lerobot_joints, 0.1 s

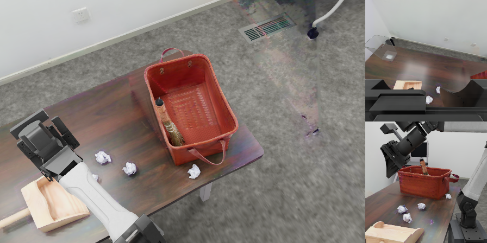R joints 0 66 67 -40 9 1, 318 -27 244, 77 -17 -62, -14 -99 9, 73. Camera -246 45 1149, 34 -37 -86, -73 -68 0
{"j1.pos": -0.2, "j2.pos": 66.0, "j3.pos": 67.4, "j4.pos": -40.0, "j5.pos": 9.3, "j6.pos": 0.7, "grip.pos": 98}

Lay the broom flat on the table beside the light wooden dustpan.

{"j1.pos": -2.7, "j2.pos": 62.1, "j3.pos": 60.3, "j4.pos": -36.5, "j5.pos": 26.8, "j6.pos": 5.3, "grip.pos": 98}
